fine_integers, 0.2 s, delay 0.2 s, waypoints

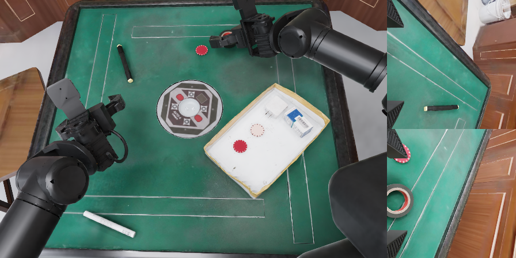R 737 -81 47, 72 16 -67, 20 -98 -1, 108. L 544 359 140, 69 16 -71, 23 -97 1, 108. Camera 75 197 848, 43 -9 -90, -31 -95 -6
73743,-8063,4697,-27739,-2726,-12285,10779,54399,35895,14006,-28108,-3307,-11598,10780

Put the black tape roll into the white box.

74374,-9036,5010,-27831,-2664,-12384,10780,54391,35908,13977,-28086,-3330,-11610,10764
